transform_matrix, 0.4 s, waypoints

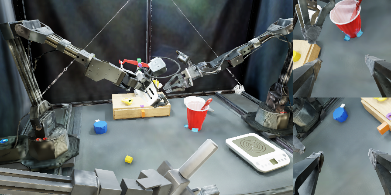R 101 -3 187, 19 88 -44, 74 -42 -53, 63. L 12 48 195, 39 -78 -49, -91 -23 -35, 62. Camera -745 287 525, 90 -21 -39, -23 -97 1
right matrix: 0.650 0.736 0.189 0.101 0.226 -0.425 0.877 -0.003 0.725 -0.527 -0.443 0.187; gripper: 0.063
left matrix: -0.162 -0.908 0.386 0.012 -0.578 -0.230 -0.783 0.048 0.799 -0.350 -0.488 0.195; gripper: 0.062

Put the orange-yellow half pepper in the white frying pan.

right matrix: 0.643 0.703 0.304 0.159 0.365 -0.630 0.685 0.053 0.673 -0.329 -0.662 0.175
left matrix: -0.151 -0.909 0.388 0.002 -0.565 -0.243 -0.789 0.054 0.811 -0.338 -0.477 0.200
